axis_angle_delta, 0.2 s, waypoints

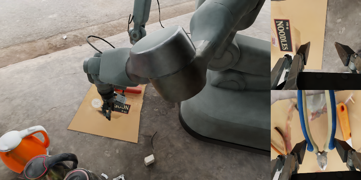R 367 -182 52, 0 1 -100, 24 97 1, 60. L 380 342 198, -1 0 -100, -6 100 0, 56. Camera 149 762 869, 17 -66 -73, -97 -24 -1

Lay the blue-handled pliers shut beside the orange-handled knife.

right position: 2.3 -0.8 -0.6; rotation: -0.04 -0.03 1.00 7.2; gripper: 2.0
left position: 0.0 0.0 0.0; gripper: 5.7
